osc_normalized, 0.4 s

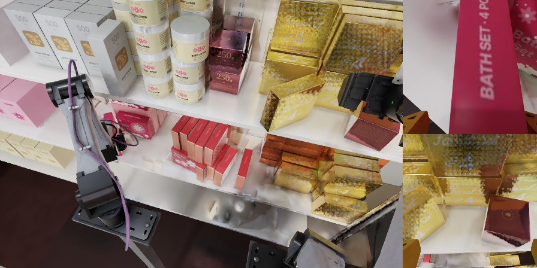R 278 -272 195, 84 -3 -54, -3 -100 2, 93. L 321 491 -308, 60 47 -65, 60 -80 -3, 67. Camera -140 -46 498, 59 18 -78, 29 -96 0

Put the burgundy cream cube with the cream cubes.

[0.129, -0.154, -0.196, -0.125, -0.020, -0.158, -1.00, -0.106, -0.078, 0.104, 0.000, 0.007, -0.004, -0.47]
